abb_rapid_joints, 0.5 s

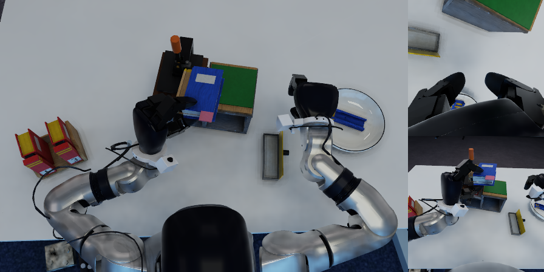R joints -38 -80 36 -30 -6 50 1, 351 -219 146, 42 11 -90, 89 12 44, 26, tips -13 67 129, -13 101 126, -49 43 59. L joints -48 53 -58 -36 -2 20 70, 286 16 255, 51 -86 1, 15 10 98, 31, tips 8 62 127, 9 102 134, 46 40 57. Camera 1 0 849, 36 -1 -93, -2 -100 0
T_ROB_R: MoveAbsJ [-37.6,-79.9,36.3,-29.7,-5.6,50.3,1.1], vmax, fine, tool0;
T_ROB_R: g_MoveTo 26.4;
T_ROB_R: Set_thumb [-12.9,66.7,129.0];
T_ROB_R: Set_index [-13.4,101.0,126.4];
T_ROB_R: Set_middle [-49.1,43.1,59.4];
T_ROB_L: MoveAbsJ [-48.1,53.4,-58.2,-35.5,-2.0,20.4,70.1], vmax, fine, tool0;
T_ROB_L: g_MoveTo 31.3;
T_ROB_L: Set_thumb [7.8,62.1,126.7];
T_ROB_L: Set_index [9.4,102.3,133.9];
T_ROB_L: Set_middle [45.7,40.0,57.4];

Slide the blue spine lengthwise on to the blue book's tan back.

T_ROB_R: MoveAbsJ [-55.9,-71.1,62.0,-13.6,-24.7,63.1,20.2], vmax, fine, tool0;
T_ROB_R: g_MoveTo 50.6;
T_ROB_R: Set_thumb [-14.1,58.7,130.3];
T_ROB_R: Set_index [-15.3,107.6,127.7];
T_ROB_L: g_MoveTo 0.0;
T_ROB_L: Set_thumb [7.7,62.3,126.6];
T_ROB_L: Set_index [9.4,102.4,133.9];
